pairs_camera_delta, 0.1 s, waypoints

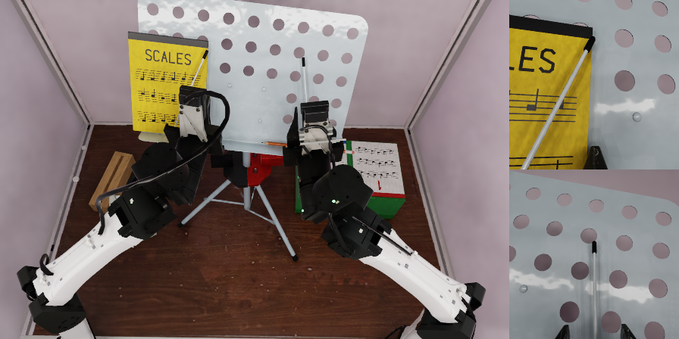R 96 -102 705, -5 -93 36, 99 -9 -9, 37. L -89 -126 731, 22 -90 38, 98 19 -11, 0. Camera 1113, 1 -53 -85

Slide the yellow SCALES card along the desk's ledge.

R: position x=+2 y=+0 z=-2 rotation rx=-0.1 ry=-0.5 rz=+0.7 grip=-1 | L: position x=-20 y=+8 z=+8 rotation rx=-3.1 ry=-1.7 rz=+0.7
